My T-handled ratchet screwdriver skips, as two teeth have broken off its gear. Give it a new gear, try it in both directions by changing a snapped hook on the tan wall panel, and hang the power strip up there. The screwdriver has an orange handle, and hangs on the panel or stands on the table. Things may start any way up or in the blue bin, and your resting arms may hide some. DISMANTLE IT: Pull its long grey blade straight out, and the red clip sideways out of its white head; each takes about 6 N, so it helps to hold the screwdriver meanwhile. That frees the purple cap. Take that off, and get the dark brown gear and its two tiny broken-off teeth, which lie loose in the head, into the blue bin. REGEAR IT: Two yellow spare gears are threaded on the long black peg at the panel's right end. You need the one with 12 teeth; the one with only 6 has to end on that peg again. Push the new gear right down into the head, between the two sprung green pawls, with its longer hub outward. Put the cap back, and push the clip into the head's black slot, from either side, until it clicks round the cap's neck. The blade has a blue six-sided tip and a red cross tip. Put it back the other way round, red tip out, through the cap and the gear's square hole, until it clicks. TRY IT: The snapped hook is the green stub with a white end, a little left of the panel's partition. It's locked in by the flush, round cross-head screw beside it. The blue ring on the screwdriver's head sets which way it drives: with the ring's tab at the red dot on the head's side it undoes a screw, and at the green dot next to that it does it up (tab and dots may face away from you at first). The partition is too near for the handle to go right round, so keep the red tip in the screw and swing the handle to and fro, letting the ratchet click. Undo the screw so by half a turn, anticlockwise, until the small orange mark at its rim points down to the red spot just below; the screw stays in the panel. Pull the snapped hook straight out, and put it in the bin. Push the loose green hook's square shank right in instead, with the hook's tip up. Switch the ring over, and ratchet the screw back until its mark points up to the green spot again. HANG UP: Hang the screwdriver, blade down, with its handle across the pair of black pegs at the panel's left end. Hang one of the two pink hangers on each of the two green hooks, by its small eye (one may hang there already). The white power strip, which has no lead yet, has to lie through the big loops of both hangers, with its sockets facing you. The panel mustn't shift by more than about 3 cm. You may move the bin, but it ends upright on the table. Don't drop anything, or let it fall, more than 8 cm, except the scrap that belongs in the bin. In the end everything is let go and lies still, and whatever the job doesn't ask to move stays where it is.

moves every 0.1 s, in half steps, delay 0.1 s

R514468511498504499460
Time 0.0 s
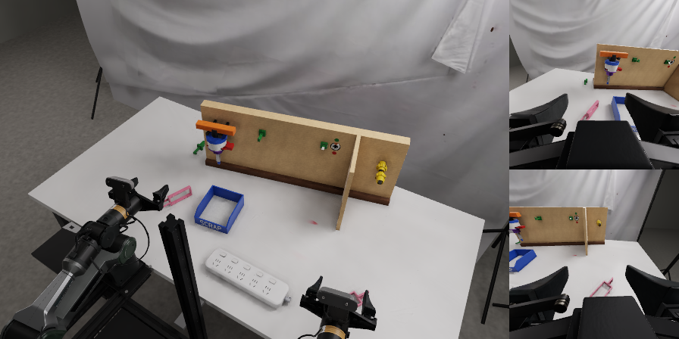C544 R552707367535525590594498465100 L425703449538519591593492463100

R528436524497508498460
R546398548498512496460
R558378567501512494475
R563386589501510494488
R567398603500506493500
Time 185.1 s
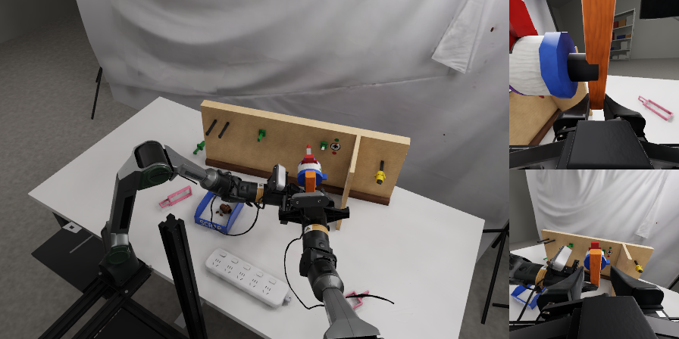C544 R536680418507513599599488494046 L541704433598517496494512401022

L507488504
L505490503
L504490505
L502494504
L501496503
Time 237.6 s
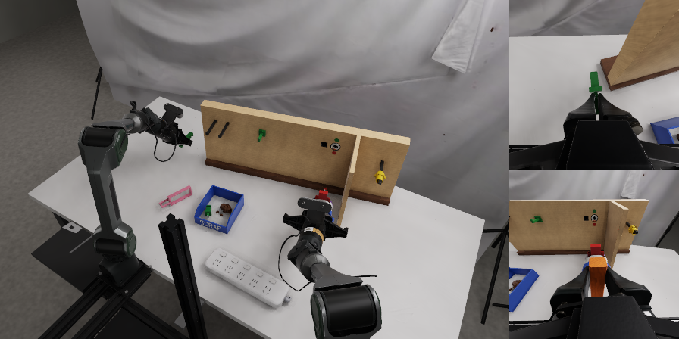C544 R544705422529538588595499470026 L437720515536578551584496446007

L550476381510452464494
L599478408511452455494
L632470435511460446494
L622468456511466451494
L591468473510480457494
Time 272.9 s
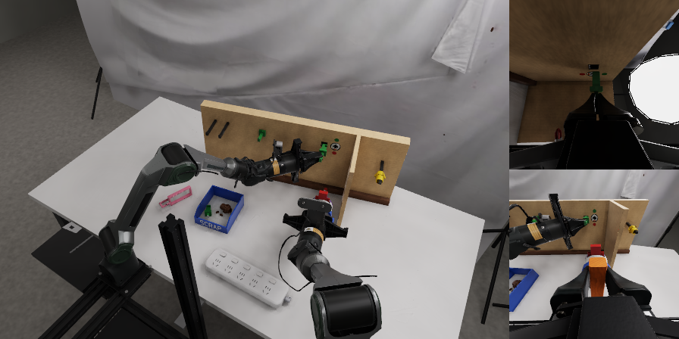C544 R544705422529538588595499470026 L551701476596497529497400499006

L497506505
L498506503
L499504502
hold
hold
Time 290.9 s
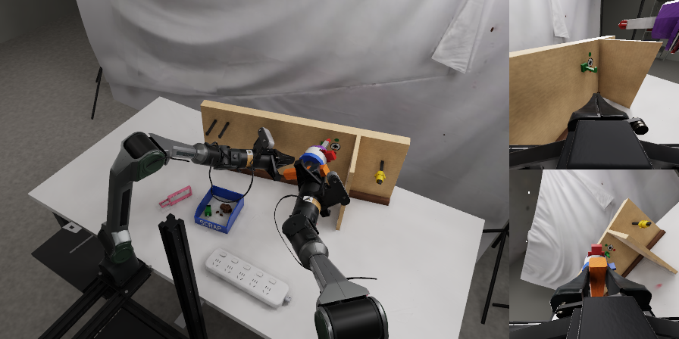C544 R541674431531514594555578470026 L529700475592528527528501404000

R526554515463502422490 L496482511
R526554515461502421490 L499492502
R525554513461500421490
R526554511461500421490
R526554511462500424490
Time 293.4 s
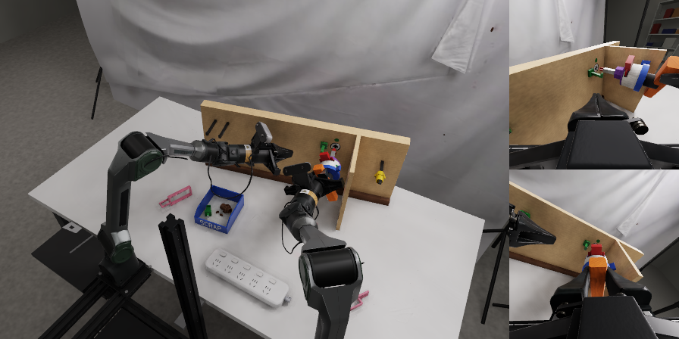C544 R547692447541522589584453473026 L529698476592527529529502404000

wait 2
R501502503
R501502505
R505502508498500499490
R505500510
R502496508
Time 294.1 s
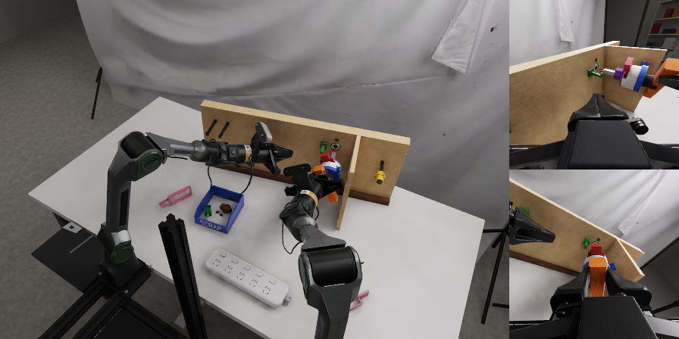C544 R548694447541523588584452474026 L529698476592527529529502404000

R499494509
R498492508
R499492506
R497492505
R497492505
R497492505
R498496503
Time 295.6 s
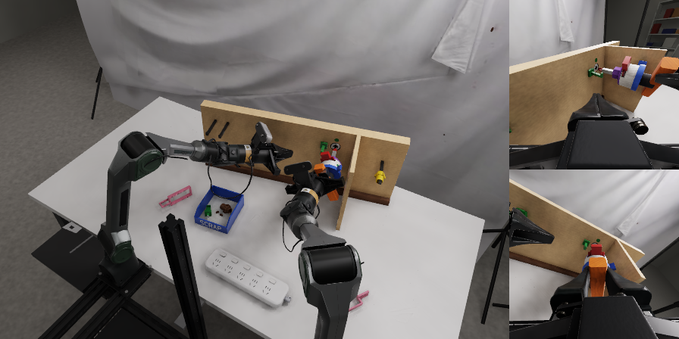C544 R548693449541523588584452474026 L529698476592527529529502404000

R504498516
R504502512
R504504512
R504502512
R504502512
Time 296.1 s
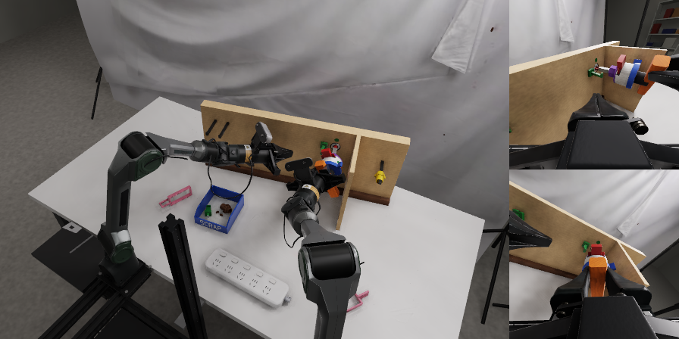C544 R549693452541523588584452474026 L529698476592527529529502404000

R504500509
R502500504
hold
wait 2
R505500499503498514490
R509498496509498528490
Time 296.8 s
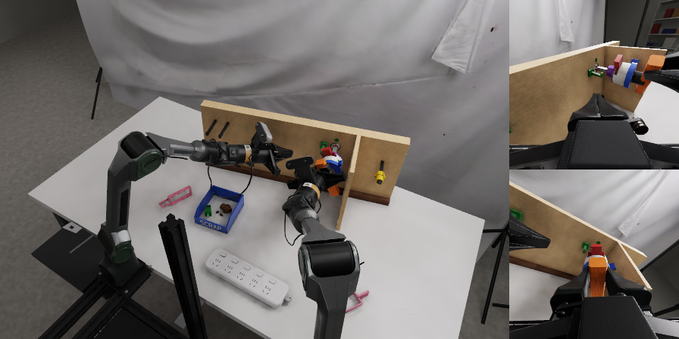C544 R550693453541524588584453474026 L529698476592527529529502404000

R515494495516498547490
R517492491521498559490
R519494488523498567490
R522498487523498570490
R522500487523498574490
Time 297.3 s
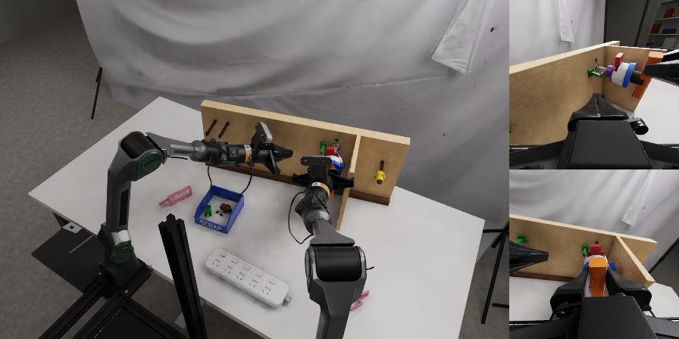C544 R553692452530526592595491471026 L529698476592527529529502404000

R522502487523498574490
R519504488522500576490
R518508490524500577490
R513510489524502577490
R512512488525502575490
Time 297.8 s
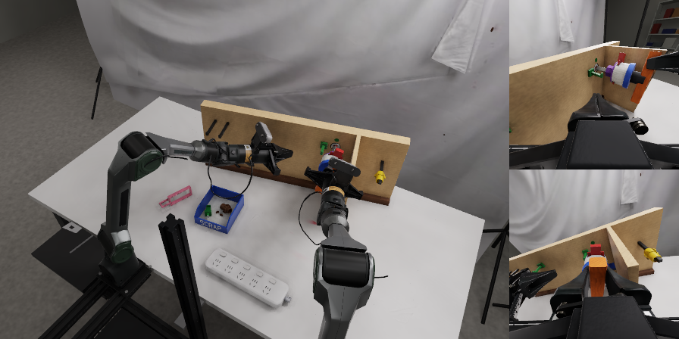C544 R558693451519524595588540473026 L529698476592527529529502404000

R508512491523502567490
R505512491521502559490
R502508492513502540490
R504506493508502526490
R504504493505502515490
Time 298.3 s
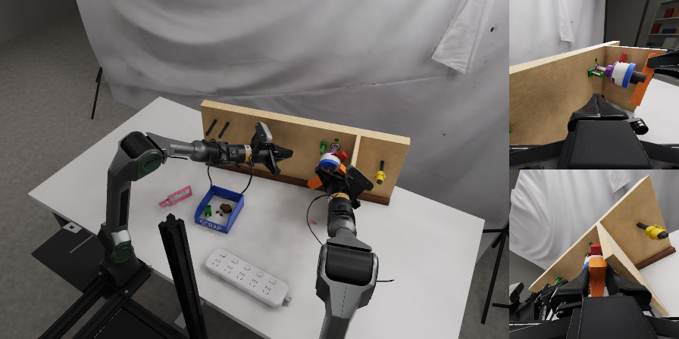C544 R558694450514519597570567476026 L529698476592527529529502404000

R503504495504502512490
R503504495504502509490
R503504495504502509490
R503504495503502507490
R503502495
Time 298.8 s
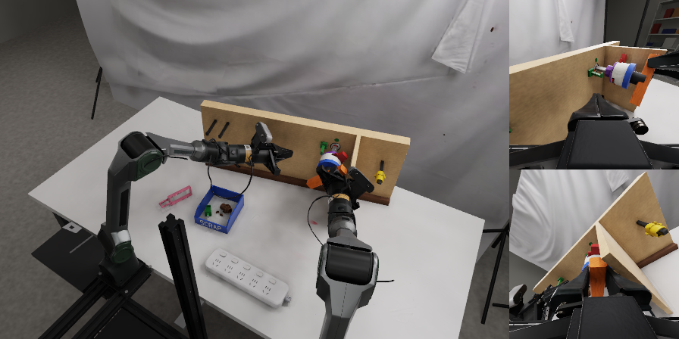C544 R559694450514518597568570477026 L529698476592527529529502404000

R502502497
R502502497
R502500497
R502500497
R502500497
R502502497
R502500497
R502500497
R502500497
R499498497494502487490
R497494498489502472490
R493490500483500450490
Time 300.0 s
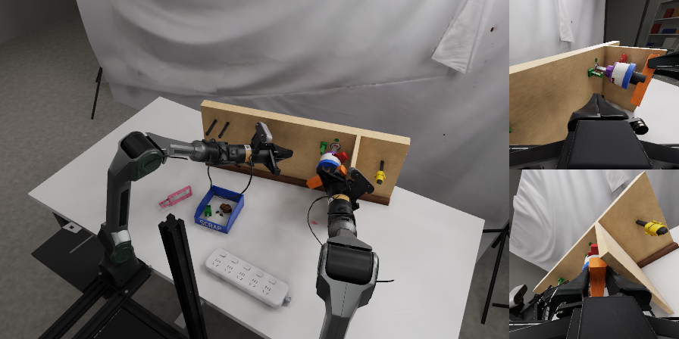C544 R559695450515519597570567476026 L529698476592527529529502404000

R489484503478498436490
R484482507476498427490
R481484508474500426490
R479488508473500425490
R476490509473500425490
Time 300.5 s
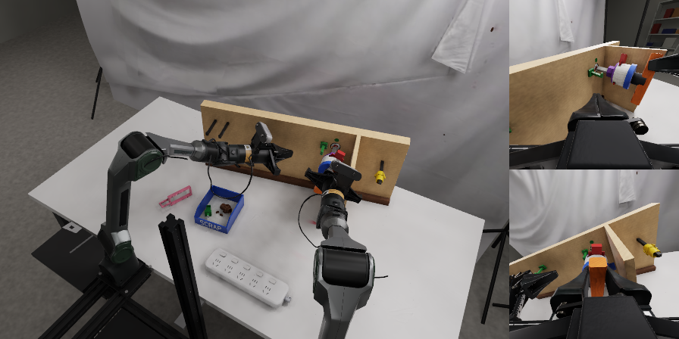C544 R556693450524525594592526470026 L529698476592527529529502404000

R476492509473500425490
R476496509473500425490
R475500511474500424490
R475502511475500422490
R474504512475502425490
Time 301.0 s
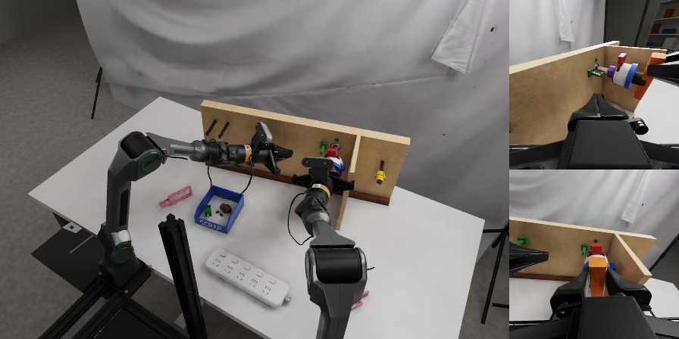C544 R552693451535526590593479470026 L529698476592527529529502404000

R473506514475502425490
R476504513476504434490
R478504513480504444490
R485500510487502464490
R491498507493500480490
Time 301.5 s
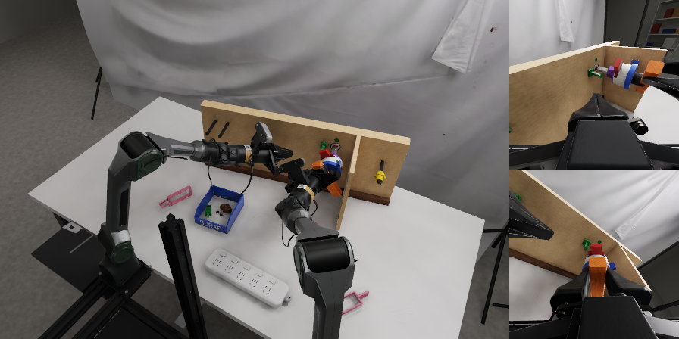C544 R548694453547521586573436475026 L529698476592527529529502404000

R500492504502496504490
R506490501508494521490
R514486499515492541490
R518484497516490554490
R519484495520492561490
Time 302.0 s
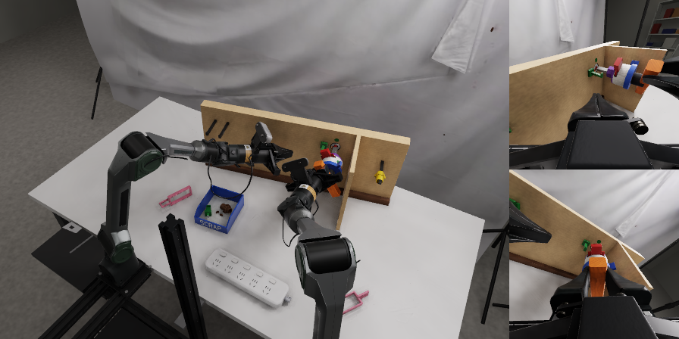C544 R550694452542523588584454472026 L529698476592527529529502404000

R519486495520494563490
R519488495522494564490
R519492495523494567490
R521496496523496570490
R521496496523496570490
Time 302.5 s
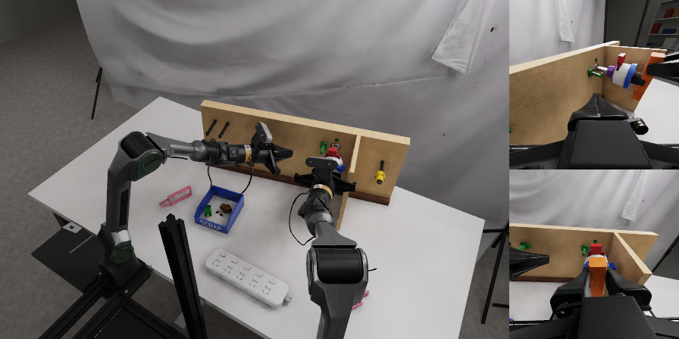C544 R554693451529526592595502470026 L529698476592527529529502404000

R519498495523496570490
R518500497522496572490
R515504498522498572490
R512506496523500570490
R508506498520500561490
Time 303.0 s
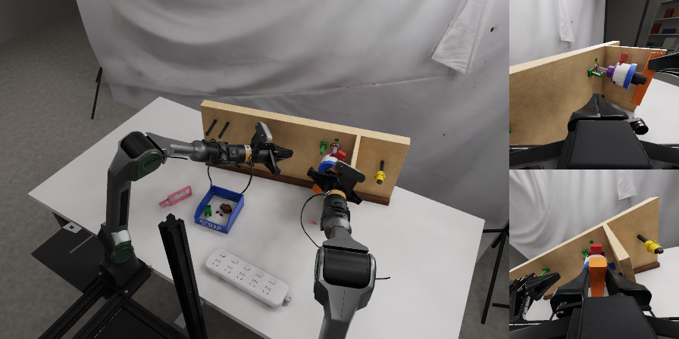C544 R558694450517522596581552473026 L529698476592527529529502404000

R507506500518500552490
R504504500511500532490
R500500500507500516490
hold
hold
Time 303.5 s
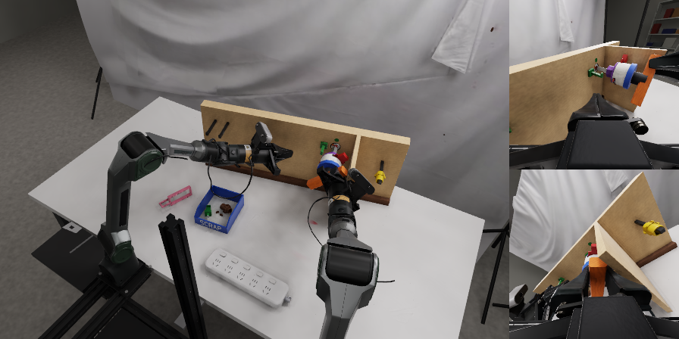C544 R559695449514518597567571477026 L529698476592527529529502404000

hold
hold
R498496503495500485490
R495492504490500471490
R491488507483500450490
R489482507478498436490
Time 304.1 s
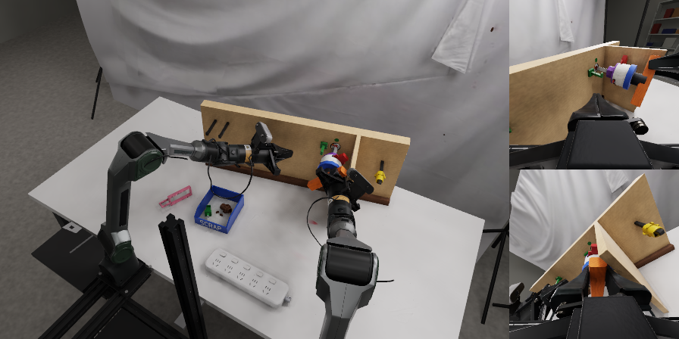C544 R558695449516520597574562475026 L529698476592527529529502404000

R484482507474498426490
R481484508474500424490
R477488507474500424490
R477490507473500425490
R477492507473500425490
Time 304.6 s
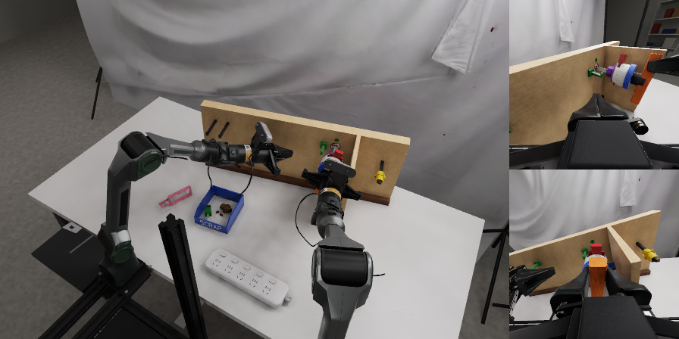C544 R555693451525525594593521470026 L529698476592527529529502404000

R476496509473500425490
R476500509474500424490
R475502511474500424490
R475504511474500424490
R472506511474502424490
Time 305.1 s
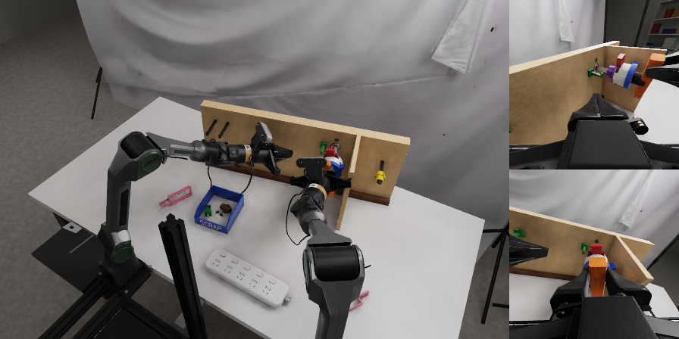C544 R551693452539525589589464471026 L529698476592527529529502404000

R475506511477502433490
R478504510481502442490
R485500510487500464490
R490496508493500480490
R498492503501496505490
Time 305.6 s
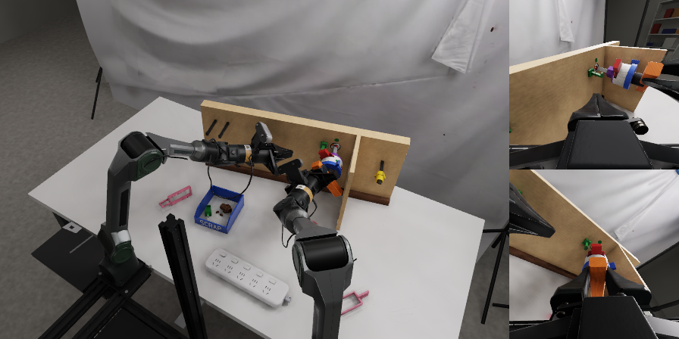C544 R548695453547520586572435476026 L529698476592527529529502404000

R504488500507494523490
R513486498514492543490
R518484497518490552490
R519486495520492561490
R519486495520492563490
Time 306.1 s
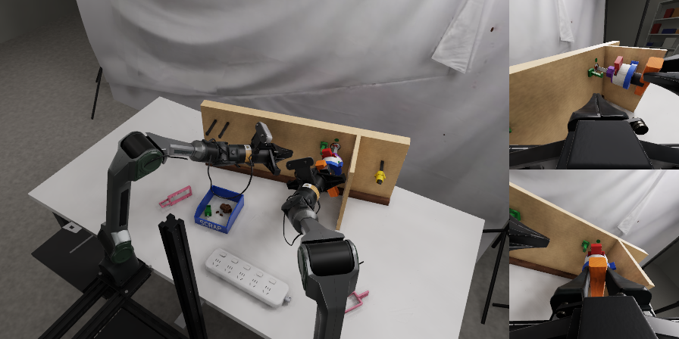C544 R550693452539525589588463471026 L529698476592527529529502404000

R519488495522494564490
R519492495522494564490
R519496495523494567490
R519496495523494570490
R519498495523496570490
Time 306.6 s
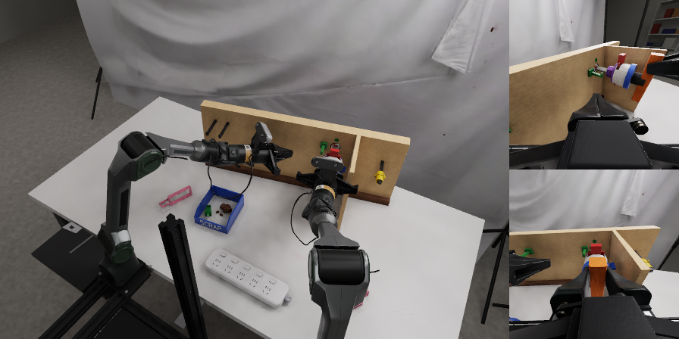C544 R555693451526526593595513470026 L529698476592527529529502404000

R519500495522496572490
R515502495522498569490
R512506496522500569490
R508508498520500561490
R508508498518500552490
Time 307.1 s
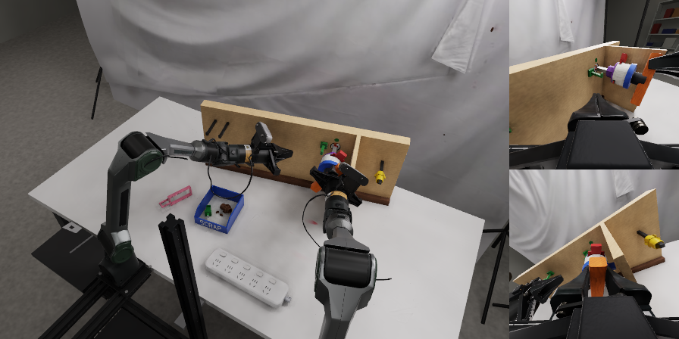C544 R558694450516521596576559474026 L529698476592527529529502404000

R504504500511500532490
R500500500505500515490
hold
hold
hold
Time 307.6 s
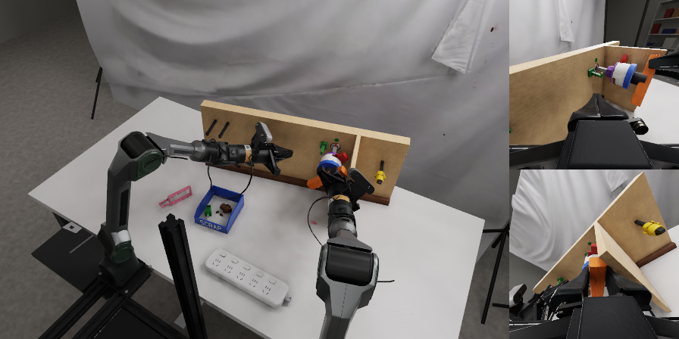C544 R559695449514519597568570477026 L529698476592527529529502404000

hold
R499498502501500498490
R499496502499500495490
R499494502497498489490
R499494502495498485490
R499494502494498483490
R498492503493498480490
R499492502494498483490
R499490502497500486490
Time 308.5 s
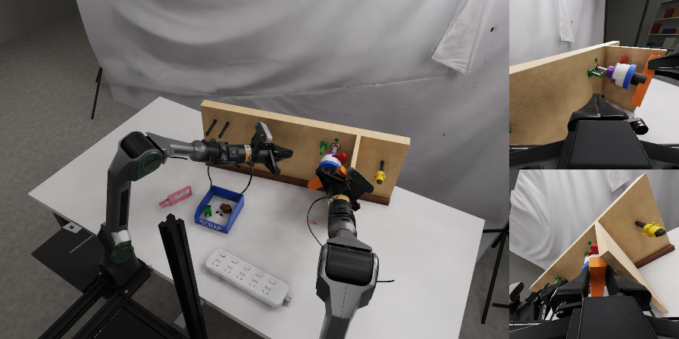C544 R559695449514520597571567476026 L529698476592527529529502404000

R499490502497500489490
R499490502497498489490
R499490502498498492490
R499492502498498492490
R499492502500500493490
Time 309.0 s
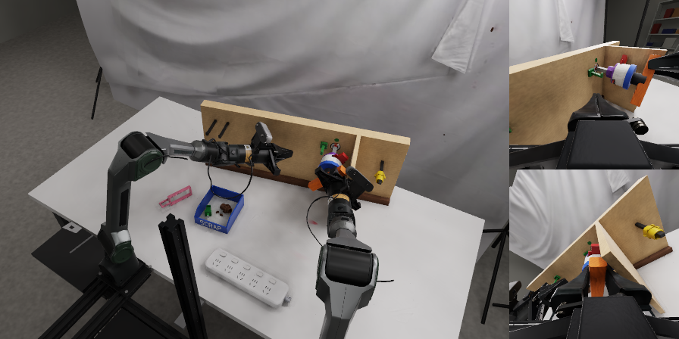C544 R559695449515521597573564475026 L529698476592527529529502404000

R499494502
R499494502
R500496500
R500496500
hold
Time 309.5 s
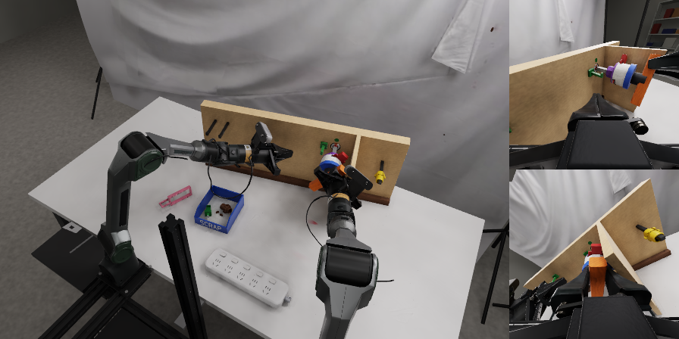C544 R559694450515521597575562475026 L529698476592527529529502404000

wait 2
R497498493
R496498488
R494500483
R493502480
R493502484
R493502484
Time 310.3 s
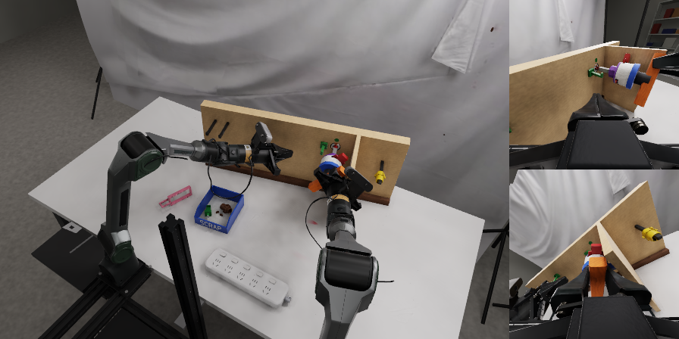C544 R558694447515521597574562475026 L529698476592527529529502404000

R491504483
R492504486
R493506491
R494506494
R496506495
